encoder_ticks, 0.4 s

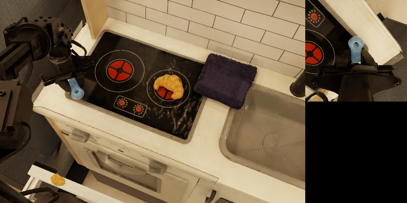R joints 26 5 33 2 51 -24, 239 114 42, 2 1 -100, -75 67 -1, 18. Camera 19 -153 565, 41 18 -89, 40 -92 0
2338,2100,2418,2072,2627,1775,18

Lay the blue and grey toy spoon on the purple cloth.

2182,2093,2354,2070,2692,1765,0
